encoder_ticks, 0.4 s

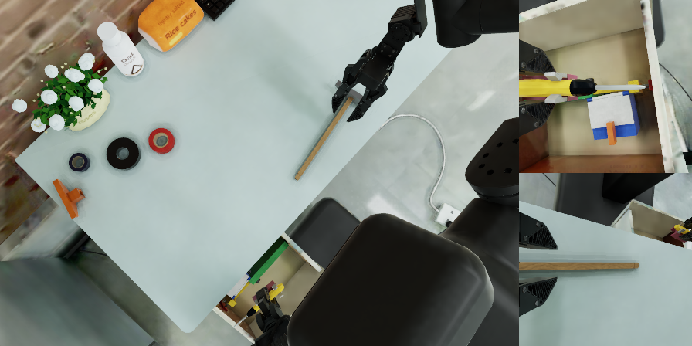R joints -31 -90 71 -102 -18 -17 48, 266 -334 76, -8 52 -85, 99 15 1, 34. L joints 6 45 -84 -121 141 -64 11, 86 114 -107, 32 -18 -93, 93 -12 34, 30. Camera 199 22 998, 11 -12 -99, -73 -69 0
1696,1021,2859,888,1841,1859,2596,34,2113,2561,1089,672,3652,1322,2177,30

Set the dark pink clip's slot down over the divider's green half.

1696,1021,2859,888,1841,1859,2596,34,2148,2436,1145,784,3646,1326,2146,0
